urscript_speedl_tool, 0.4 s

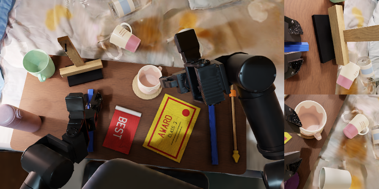R 103 735 257, -19 90 39, 94 5 35, 39. L -190 842 217, -2 67 75, 100 0 3, 20. Camera 925, 0 97 26, 100 0 0

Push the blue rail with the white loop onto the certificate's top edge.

speedl(in_tool([-0.058, 0.038, 0.012, -0.29, -0.09, 0.65]), a=5) # right
rq_move(117) # right
speedl(in_tool([0.000, 0.000, 0.000, 0.00, 0.01, 0.00]), a=5) # left
rq_move(255) # left
